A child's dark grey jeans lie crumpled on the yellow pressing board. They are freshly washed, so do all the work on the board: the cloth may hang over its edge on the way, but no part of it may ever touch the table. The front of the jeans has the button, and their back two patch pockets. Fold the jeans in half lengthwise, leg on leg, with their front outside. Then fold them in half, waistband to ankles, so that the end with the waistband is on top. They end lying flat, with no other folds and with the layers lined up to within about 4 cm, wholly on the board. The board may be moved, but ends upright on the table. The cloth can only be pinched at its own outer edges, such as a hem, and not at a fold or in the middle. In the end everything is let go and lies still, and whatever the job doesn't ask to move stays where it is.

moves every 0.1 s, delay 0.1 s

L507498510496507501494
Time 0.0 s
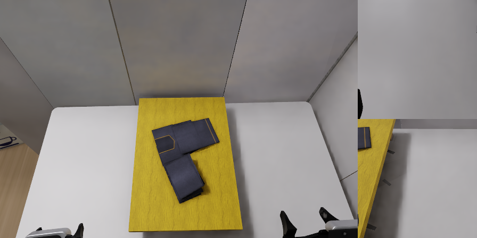C558 R579668291492547588600502508100 L422674280494561579600498509100

L515497520493514502494
L523496527491519503491
L528495530491521503494
L532497529491521504491
L536499527491522504493
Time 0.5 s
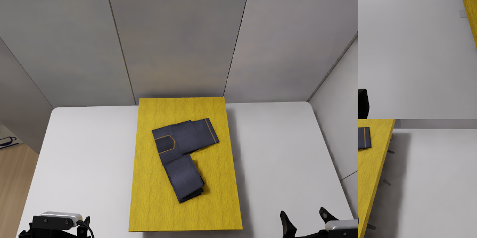C558 R579668291492547588600502508100 L429675288508572569599502486086

L539501525491522505490
L541502523491521505493
L543502522492519506491
L541503521494517508493
L531501516497512506500
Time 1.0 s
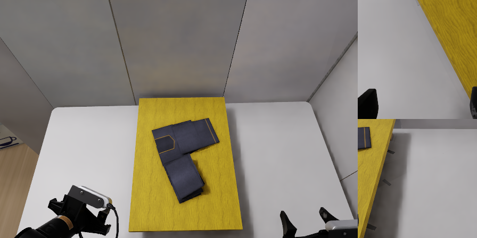C558 R579668291492547588600502508100 L445677297520583552590505456071

L533502514498512505493
L536502514498513506493
L536502513498512506500
L539503513499512506492
L541504512499513506492
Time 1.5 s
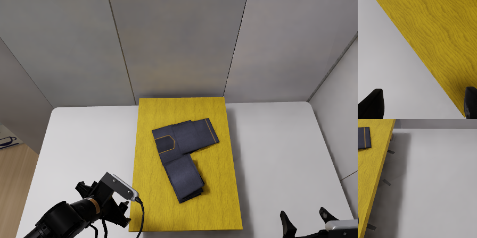C558 R579668291492547588600502508100 L458678302521588543580510441061

L543504512500513506500
L545504511501513506492
L546505510501513506493
L547505509502513505500
L547506508503513504493
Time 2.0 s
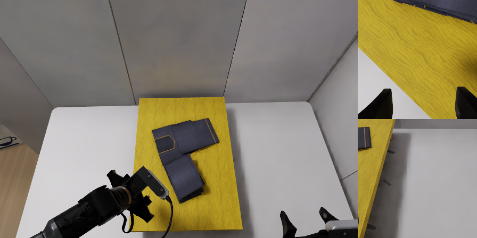C558 R579668291492547588600502508100 L475681307519591537566516427050

L547507506503513504493
L548507506504512504500
L548508504504512504492
L548508503505512504492
L545508502505511503500
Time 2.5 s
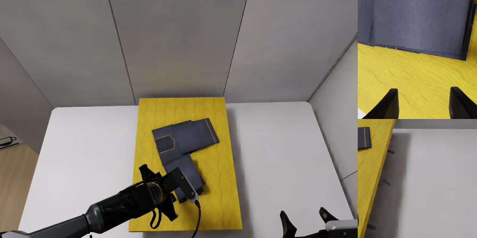C558 R579668291492547588600502508100 L493685310518591537552523418037

L533505501504508502500
L527505500503506501493
L525504500502505500493
L524504499502505500500
L522504499503505500500
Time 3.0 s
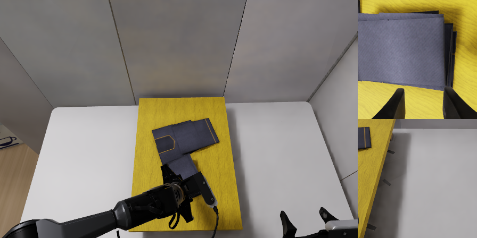C558 R579668291492547588600502508100 L503688310519591538543527414030

L518503499503504500500
L516502499502503500500
L515502499502503500500
L514502499501503499500
L513502499502503500500
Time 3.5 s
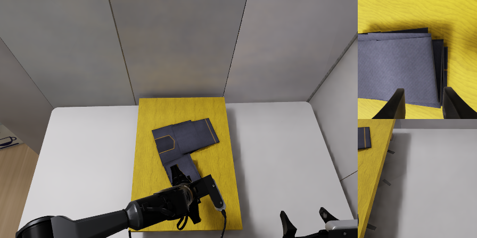C558 R579668291492547588600502508100 L508690310519590539539529413030

L513502499502503500500
L510501499
L507500499
L505499500
L505499500
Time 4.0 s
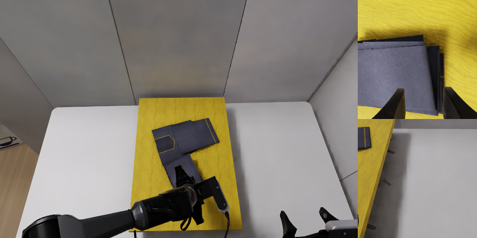C558 R579668291492547588600502508100 L510690310519590539537530412030

L505499500
L505499500
L504499499
L503499499
hold
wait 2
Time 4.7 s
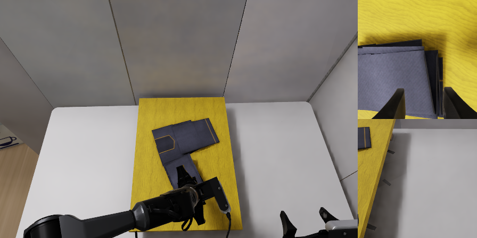C558 R579668291492547588600502508100 L512690310520590540537531412030

hold
L499510503494497502500
L497520505488494504500
L495528506485492506500
L491531504485492507500
L491523501489494506500
L493519500493497504500
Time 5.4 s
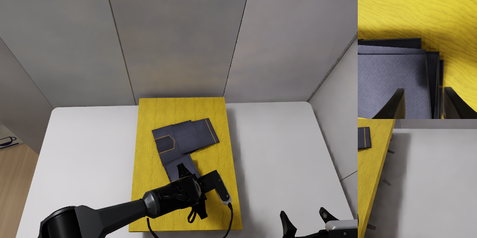C558 R579668291492547588600502508100 L511699313513595528543520412030

L495516500495499502500
L495515501496500502500
L496511500
L496511499
L496511499
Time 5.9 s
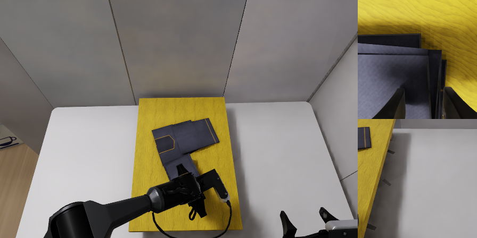C558 R579668291492547588600502508100 L511703314511596526543518412030

L495512499
L495513500
L495513500
L495511499
L494510499499499501470
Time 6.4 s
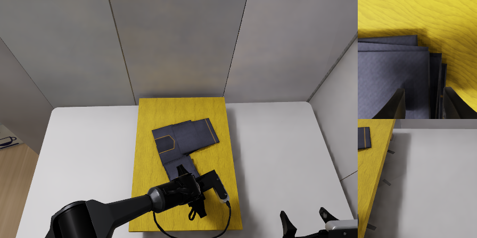C558 R579668291492547588600502508100 L511705314513596526543518412030

L493510499499499502470
L491511498498499503484
L490511498498499504488
L490510498498499504488
L490510498498499503488
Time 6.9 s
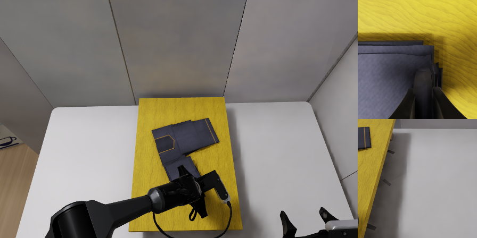C558 R579668291492547588600502508100 L512705314515595526543518412013

L491509498498499503490
L491509498498499504490
L491508498498499504490
L491508498498499504490
L491508498498499504490
L491508498498499504490
L491508498498499504490
L492508498498499503490
L490508498498502504490
L488507498497504504490
L482506497497510505490
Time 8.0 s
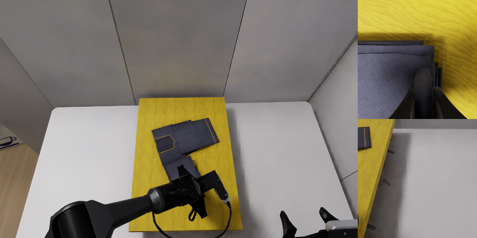C558 R579668291492547588600502508100 L512705314515595526541518411013

L477505497497515505490
L472504497497519505490
L470502497497522506490
L467502498496523505490
L466501499496524505490
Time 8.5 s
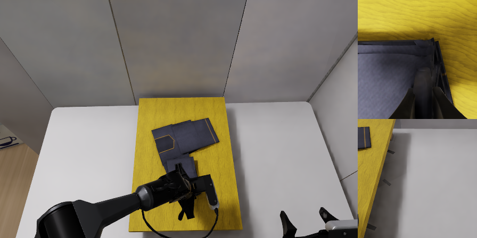C558 R579668291492547588600502508100 L505705314519596520516517403013

L467501500495524503490
L469501500494524502490
L466501501493524501490
L463501502491524501490
L462502503491524502490
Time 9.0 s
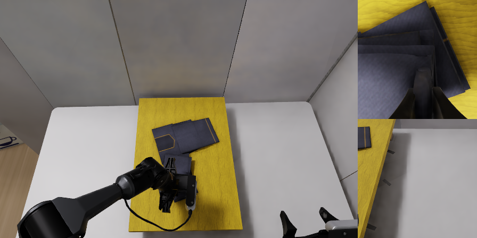C558 R579668291492547588600502508100 L494705316524597508485512402013

L464502503491524502490
L465501506493524504490
L464501510495525505490
L467502513497524505490
L471502514499521505490
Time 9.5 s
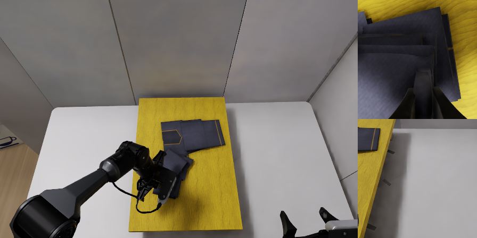C558 R579668291492547588600502508100 L481704321522597496454507412012

L475502511499517505490
L478502510499514505490
L480502509500512505490
L482503509500510504490
L484503508500509504490
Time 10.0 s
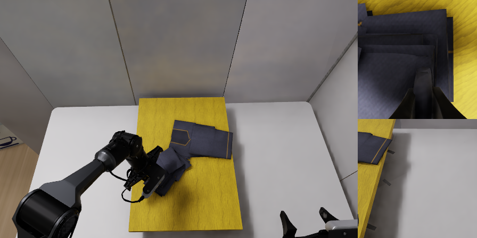C558 R579668291492547588600502508100 L476704325519598493438506422012

L485503507499508504490
L486503506499506504490
L485502506499505504490
L485502506500505504490
L485503506500505504490
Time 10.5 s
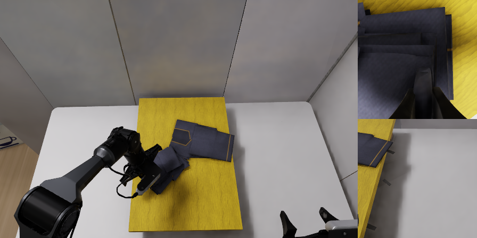C558 R579668291492547588600502508100 L473704327517598492432506427012

L488503504500504504490
L490503503499502504490
L490503502499501503490
L491503501499501503490
L491503501499501503490
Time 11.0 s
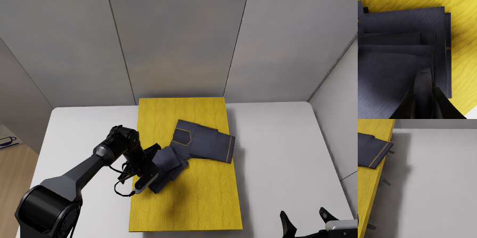C558 R579668291492547588600502508100 L472704328516598492430506429012

L491503501499501503490
L492502501499500503490
L494502501
L494502500
L495502500
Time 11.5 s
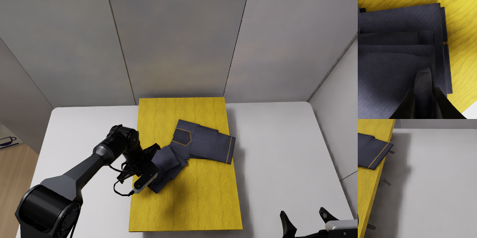C558 R579668291492547588600502508100 L472704328515599492429505430012

L495502501
L495502501
L496501500
L496501500
L497501501
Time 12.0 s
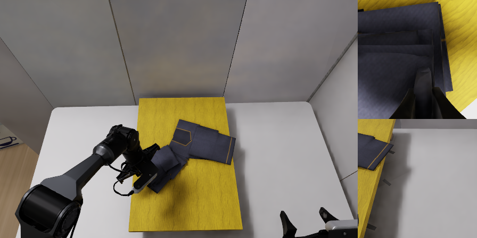C558 R579668291492547588600502508100 L471705328514599491429504430012

L497501501
L498501501
hold
hold
hold
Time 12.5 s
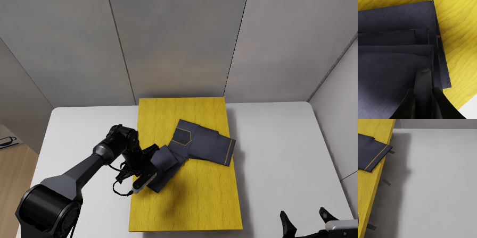C558 R579668291492547588600502508100 L470705328513599490429503429012

hold
hold
hold
hold
hold
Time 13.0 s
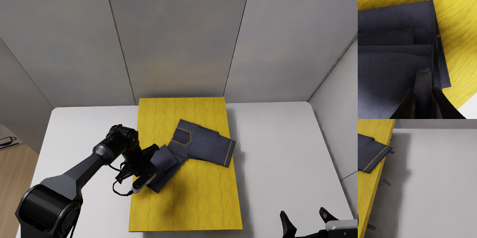C558 R579668291492547588600502508100 L470705328513599491429503430012

hold
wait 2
L505477497503499494490
L510454493505498489490
L520442482507500485490
L531438471508503482490
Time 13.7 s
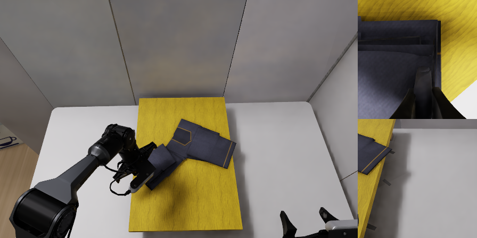C558 R579668291492547588600502508100 L469697328517599495431508428012

L535451470506505483490
L532465471502505486490
L523478479500504490490
L516485485500503493490
L513488489500502494490
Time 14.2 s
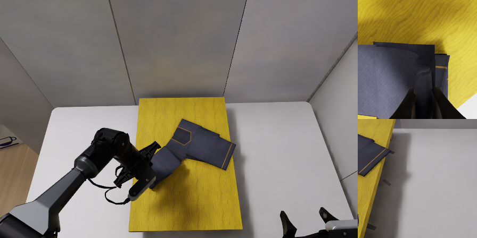C558 R579668291492547588600502508100 L476687321528596500430520431012

L512488491500502494490
L512488492500502494490
L512488492500502494490
L510490493500502496490
L506493495
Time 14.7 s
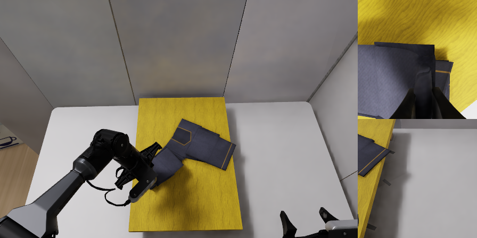C558 R579668291492547588600502508100 L478685320531595500430523432012

L503496498
L502498500
L501498501
L501499502
hold
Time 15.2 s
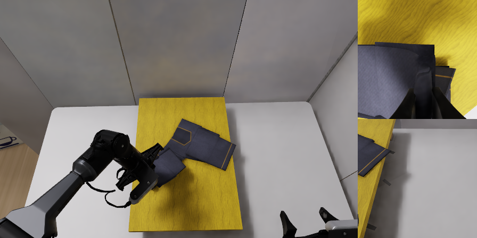C558 R579668291492547588600502508100 L479684319532595499430523432012

hold
hold
hold
R497502505496496495500 L494502505497493497490
R494503510491491490500 L489503510493487493490
R491505515488487486493 L485504514490482491490
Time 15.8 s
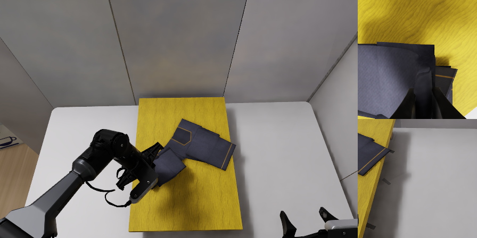C558 R578669292492550586599498510100 L478683320535594499434524429012

R489503517487485485493 L483505515489480490490
R488502518488484485492 L485507514488481490490
R488502519489484486495 L487509512487481489490
R488502520490483486494 L490509510487482488490
R488502521490483486500 L492508508486482487490
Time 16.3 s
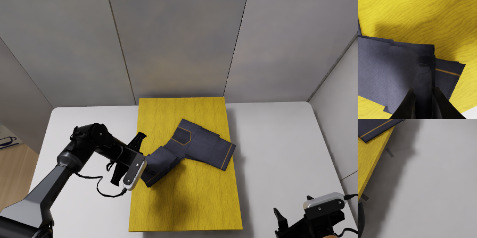C558 R574673297487568572592481534088 L472684327550587499460522411012

R488503522490483487494 L493507508486482487490
R487503523490483487495 L494506508486482487490
R487504523491482487494 L494507508486482487490
R490505524492483487500 L494507508486482486490
R490506525492482487494 L493508508486482486490
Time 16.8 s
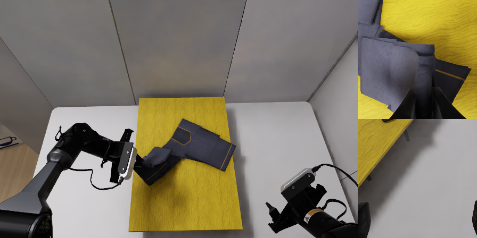C558 R569676304485581557576472559079 L469686331565576501486513402012

R488506526492481488495 L494508508486482486490
R487507526492480489493 L494508507486483486490
R486508526492479490495 L494508507486483486490
R486509527493479490493 L494508507486483486490
R485510528493479491495 L495507507486483486490
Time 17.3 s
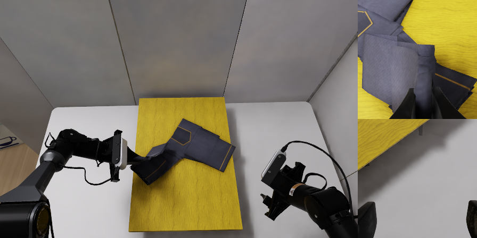C558 R564680313486590542551470581069 L467688334578562507512497401012

R485511529494479491494 L495508506486483485490
R485511529494478491500 L495508506486483485490
R485512529494477492493 L495508506486482485490
R485513529494477492495 L495508506486482486490
R484514529494477493493 L495509506486482486490
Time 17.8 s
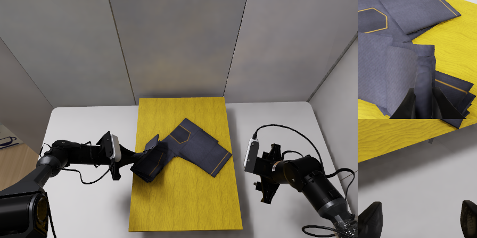C558 R559686323488595528521475595059 L465690337586548518532478408012

R484514528494477493495 L495510506486482486490
R485515528494477493493 L494510506486482486490
R485515527494476494495 L493511506485482487490
R486516526494476494493 L493512507485482487490
R486516525494476494495 L492513508484482487490
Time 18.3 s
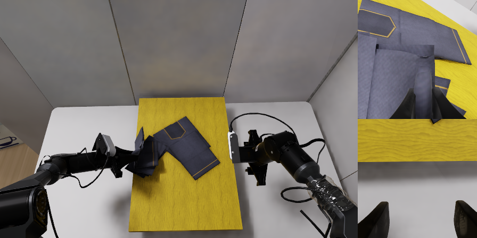C558 R553692335490598518487480597049 L463692340588535533546457422012

R486516524494476494493 L492514507483484488490
R487515521494477495495 L493512507484487490490
R491511514495483496500 L495509504488491493490
R493510511496485497495 L496508501491494495490
R493509510495486497495 L497507499493496496490
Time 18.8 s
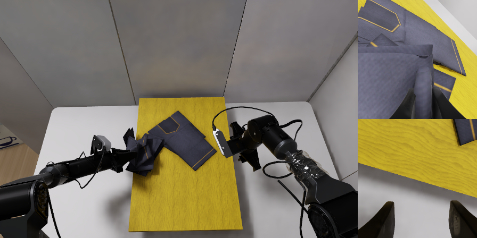C558 R548697343493599511460487591040 L461695343585531542552442437012

R493509510495486497500 L497507498493497497490
R494508507496489498500 L498506498494498498490
R495507505496490498495 L498506497495499498490
R496506504496491498495 L499506497496499498490
R495507504495490498500 L499505497496499499490
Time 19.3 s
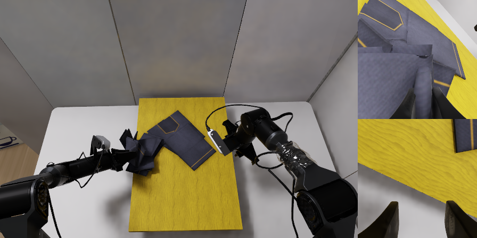C558 R546699347494600507446491584034 L461696343585531543552439440012

R496507504495490498500 L499504497497499499490
R496508504495490498500 L499502498
R497506502496493499500
R498504500497496499500
R498502499498498500500
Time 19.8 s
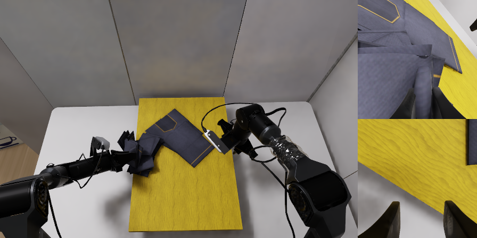C558 R545701349496600503438495578033 L461697342585531543552437442012

R498502498
R499502498
R499502498
R499502498
R499501499
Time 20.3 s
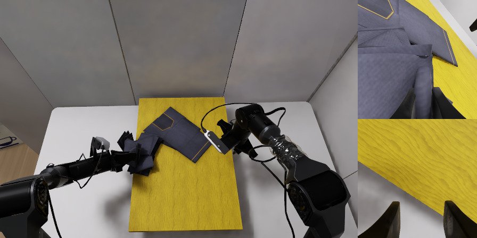C558 R545702349496600502437496577033 L461697342585531543552437443012

hold
hold
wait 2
L501499499505505505490
L501497498510509510490
L502496498513514513490
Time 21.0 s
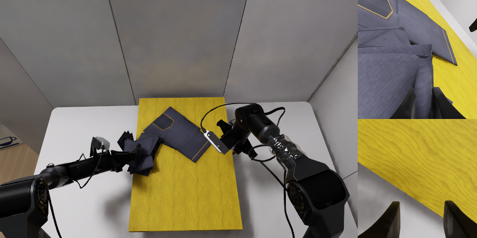C558 R545702349496600502437496577033 L461697342586532541551438440012

L501495498516516515490
L501495498516518516490
L501495497516519516490
L502495497515520516490
L501495497515520516490
